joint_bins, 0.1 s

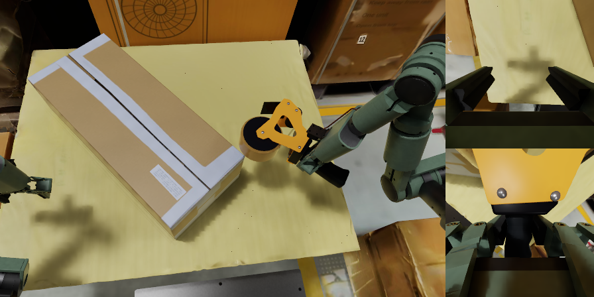R joints 151 -84 -90 -102 38 146 -1, 419 -216 209, 12 12 -98, 71 -70 0, 34. L joints 49 81 -89 -109 -31 143 -37, 415 459 125, 3 1 -100, 3 -100 -1, 75. Camera 148 67 860, 43 -11 -89, -12 -99 7

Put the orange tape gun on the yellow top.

112 133 131 115 132 124 128 2 128 128 128 128 128 128 128 255
